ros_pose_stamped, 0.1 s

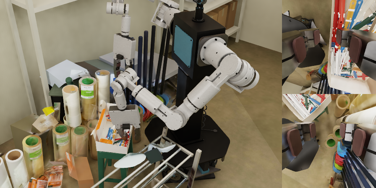R 373 -249 655, 12 7 -99, 43 -90 -1, 71. L 431 104 459, -22 -18 -96, 89 -44 -12, 54. Camera 862 1478 1755, -28 -78 -56, -94 34 0
right_pose: {position: {x: 0.3731, y: -0.2490, z: 0.6549}, orientation: {x: -0.973, y: -0.220, z: -0.068, w: 0.018}}
right_gripper: {position: 0.0713}
left_pose: {position: {x: 0.4308, y: 0.1040, z: 0.4593}, orientation: {x: 0.836, y: 0.530, z: -0.141, w: 0.017}}
left_gripper: {position: 0.0540}

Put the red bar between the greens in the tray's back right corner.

right_pose: {position: {x: 0.3738, y: -0.2449, z: 0.6550}, orientation: {x: -0.972, y: -0.225, z: -0.070, w: 0.020}}
right_gripper: {position: 0.0697}
left_pose: {position: {x: 0.4306, y: 0.1042, z: 0.4577}, orientation: {x: 0.836, y: 0.530, z: -0.142, w: 0.020}}
left_gripper: {position: 0.0535}
